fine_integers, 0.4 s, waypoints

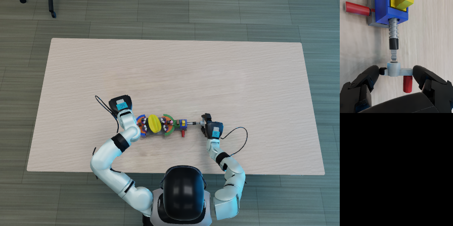R 369 -115 54, 52 37 -77, 81 5 58, 54, tips -14 50 128, -14 113 126, -47 42 56. L 353 237 257, 1 1 -100, 98 19 1, 21, tips 10 65 126, 11 95 129, 46 40 54. Camera 59 57 1200, 30 0 -95, 3 -100 1
36944,-11504,5363,18040,21424,9883,5449,-1361,4963,12780,-1442,11325,12629,-4688,4234,5566,35327,23713,25720,-19946,-24256,-189,2142,1028,6550,12562,1096,9531,12914,4580,3963,5417

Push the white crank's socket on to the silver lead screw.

36878,-10493,5278,18042,21435,9895,1193,-1361,4962,12780,-1444,11333,12630,-4687,4235,5557,35326,23721,25717,-19951,-24253,-179,1819,1040,6493,12576,1106,9569,12924,4579,3963,5413
